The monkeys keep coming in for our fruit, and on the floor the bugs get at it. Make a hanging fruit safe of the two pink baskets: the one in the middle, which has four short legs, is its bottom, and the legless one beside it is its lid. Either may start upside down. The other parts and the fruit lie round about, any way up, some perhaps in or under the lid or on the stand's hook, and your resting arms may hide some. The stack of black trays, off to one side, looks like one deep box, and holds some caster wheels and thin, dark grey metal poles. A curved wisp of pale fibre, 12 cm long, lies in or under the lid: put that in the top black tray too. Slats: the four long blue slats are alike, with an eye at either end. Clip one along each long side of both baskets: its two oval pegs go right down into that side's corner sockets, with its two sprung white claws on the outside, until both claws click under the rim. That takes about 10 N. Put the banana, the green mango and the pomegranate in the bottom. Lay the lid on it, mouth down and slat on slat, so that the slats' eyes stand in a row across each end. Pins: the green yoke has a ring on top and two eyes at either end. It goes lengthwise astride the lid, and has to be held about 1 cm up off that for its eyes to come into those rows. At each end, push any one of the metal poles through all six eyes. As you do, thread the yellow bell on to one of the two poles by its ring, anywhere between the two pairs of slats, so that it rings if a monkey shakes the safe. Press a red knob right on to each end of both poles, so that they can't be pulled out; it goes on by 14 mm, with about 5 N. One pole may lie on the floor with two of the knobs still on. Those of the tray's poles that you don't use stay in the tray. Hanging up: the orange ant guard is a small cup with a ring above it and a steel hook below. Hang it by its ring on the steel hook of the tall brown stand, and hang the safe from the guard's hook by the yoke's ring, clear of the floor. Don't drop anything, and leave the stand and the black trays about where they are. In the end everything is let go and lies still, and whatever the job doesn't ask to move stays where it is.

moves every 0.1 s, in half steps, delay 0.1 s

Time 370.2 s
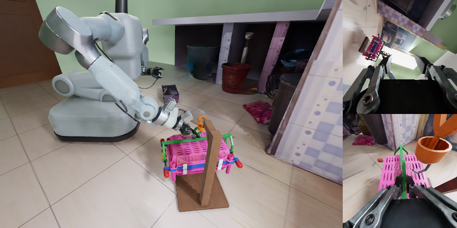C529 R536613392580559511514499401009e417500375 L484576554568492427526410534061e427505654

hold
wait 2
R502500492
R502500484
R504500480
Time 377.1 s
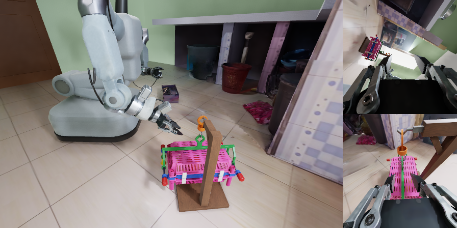C529 R511596381579561511514499401045e438462383 L484576554568492427526410534061e427505654

hold
hold
hold
hold
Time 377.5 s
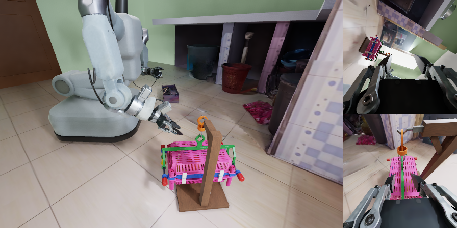C529 R511596381579561511514499401045e438462383 L484576554568492427526410534061e427505654

done
